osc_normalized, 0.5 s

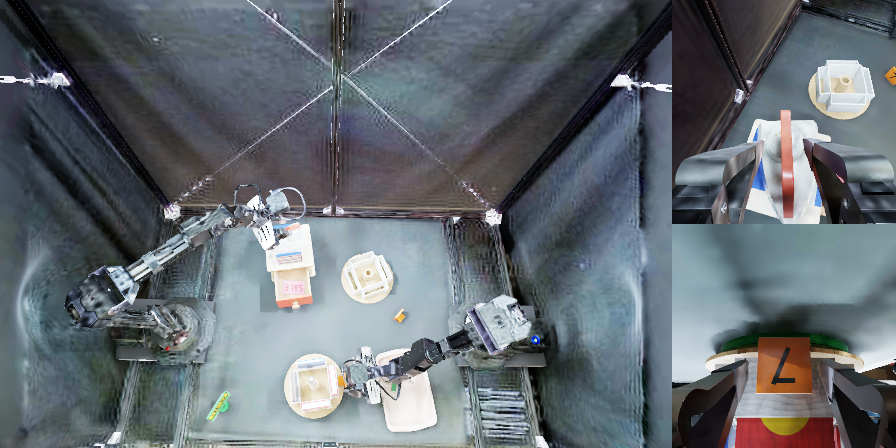R -137 -43 40, -11 77 -63, -99 -15 0, 51. L 253 140 260, 26 -60 -76, -92 -40 -1, 33. Camera -224 9 1256, 44 -1 -90, 1 -100 2

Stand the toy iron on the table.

[0.014, -0.059, 0.039, -0.001, -0.002, 0.004, -0.72, 0.005, -0.003, 0.073, -0.004, -0.007, 0.006, 1.00]
